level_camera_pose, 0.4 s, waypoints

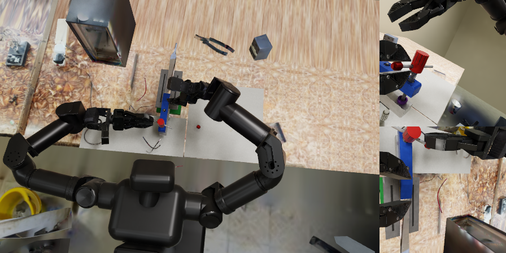R -78 1180 484, -58 77 26, 18 -18 97, 39. L -171 1242 382, 98 19 1, -17 87 -47, 16. Camera 1445, 0 96 28, 100 0 0
R481795371442577526518482597039 L457810346598519501483587453016

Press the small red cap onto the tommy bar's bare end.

R486801373430567525516480597040 L457810346598519501483587453000
